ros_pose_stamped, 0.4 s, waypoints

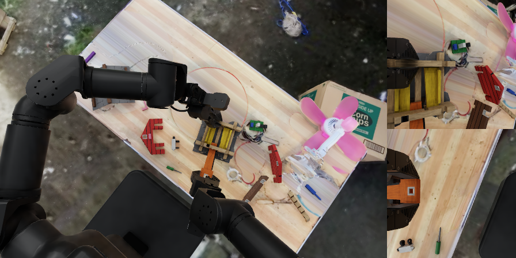R 352 -59 99, 23 8 -97, -35 94 -1, 45. L 545 33 111, 17 -47 -87, -94 -34 0, 12. Camera 342 -12 985, 14 11 -98, 62 -78 0
right_pose: {position: {x: 0.3521, y: -0.0594, z: 0.0989}, orientation: {x: -0.176, y: 0.977, z: 0.017, w: 0.121}}
right_gripper: {position: 0.0454}
left_pose: {position: {x: 0.5454, y: 0.0329, z: 0.1109}, orientation: {x: 0.791, y: -0.556, z: 0.210, w: 0.147}}
left_gripper: {position: 0.0121}

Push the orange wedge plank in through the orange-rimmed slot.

right_pose: {position: {x: 0.3593, y: -0.0563, z: 0.0981}, orientation: {x: -0.177, y: 0.977, z: 0.016, w: 0.119}}
right_gripper: {position: 0.0003}
left_pose: {position: {x: 0.5454, y: 0.0330, z: 0.1109}, orientation: {x: 0.791, y: -0.556, z: 0.210, w: 0.147}}
left_gripper: {position: 0.0000}
